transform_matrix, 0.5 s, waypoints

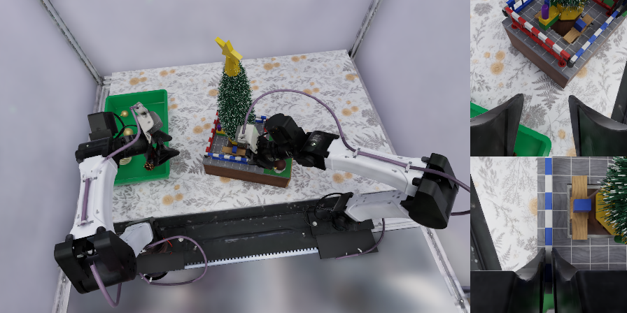R 190 -27 147, 27 72 -64, 95 -30 6, 7. L 244 204 206, 37 -85 -38, -92 -40 1, 53. Camera -167 44 881, 46 -3 -89, -11 -99 -2
right matrix: 0.143 0.953 0.267 0.190 0.627 -0.296 0.720 -0.027 0.766 0.065 -0.640 0.147; gripper: 0.007
left matrix: 0.161 -0.916 0.369 0.244 -0.344 -0.402 -0.848 0.204 0.925 0.009 -0.380 0.206; gripper: 0.053

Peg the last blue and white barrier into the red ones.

right matrix: 0.141 0.955 0.263 0.189 0.629 -0.291 0.721 -0.026 0.765 0.064 -0.641 0.146; gripper: 0.023
left matrix: 0.176 -0.914 0.367 0.244 -0.341 -0.406 -0.848 0.204 0.924 0.024 -0.383 0.205; gripper: 0.054
